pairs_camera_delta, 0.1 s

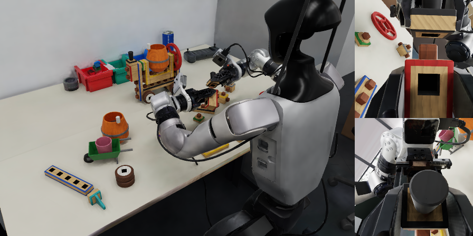R 111 -119 974, -81 37 -46, -35 34 87, 31. L 107 -78 959, 84 -29 46, 35 -36 -87, 31. Camera 625, 0 -82 -57

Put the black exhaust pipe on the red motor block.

R: position x=+1 y=-8 z=+1 rotation rx=-0.2 ry=+0.2 rz=+1.3 grip=-31 | L: position x=+0 y=+0 z=+0 rotation rx=+0.0 ry=-0.1 rz=+0.0 grip=-31
